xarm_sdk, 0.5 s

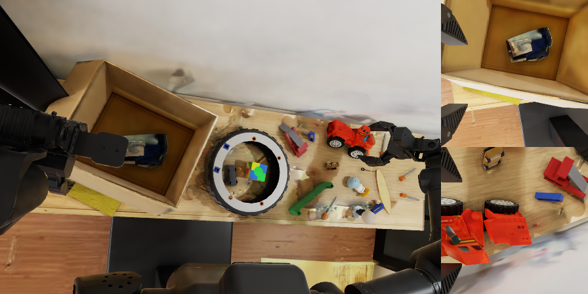R 442 -570 63, 11 32 -94, 95 -32 0, 106. L 286 341 326, -9 -4 -99, -99 14 8, 82. Camera 277 230 1019, 9 -27 -96, 8 -96 28
right.set_servo_cartesian([442.3, -569.9, 63.2, 179.7, -19.8, 71.4])
right.set_gripper_position(839)
left.set_servo_cartesian([285.6, 341.2, 325.5, 175.2, -3.1, -98.1])
left.set_gripper_position(647)

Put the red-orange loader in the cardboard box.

right.set_servo_cartesian([444.2, -566.4, 57.0, 179.7, -20.0, 72.2])
right.set_gripper_position(466)
left.set_servo_cartesian([243.4, 386.9, 322.9, 178.2, -4.6, -101.7])
left.set_gripper_position(646)
